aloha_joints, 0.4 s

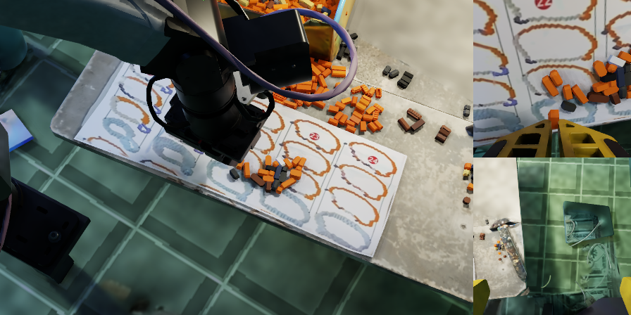R joints -13 77 98 -82 -7 -11, 279 -354 316, 50 1 -87, 0 -100 -1, 94. L joints -50 90 53 -47 0 -47, 177 96 49, 6 -8 -99, -6 -100 8, 4. Camera -101 -71 717, 37 20 -91, 47 -88 0
[-0.874, 1.575, 0.933, -0.824, 0.003, -0.823, 0.04, -0.223, 1.344, 1.712, -1.433, -0.120, -0.189, 1.00]

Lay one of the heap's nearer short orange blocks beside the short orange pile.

[-0.880, 1.802, 1.223, -0.938, 0.002, -0.501, 0.02, -0.223, 1.344, 1.712, -1.433, -0.120, -0.189, 1.00]
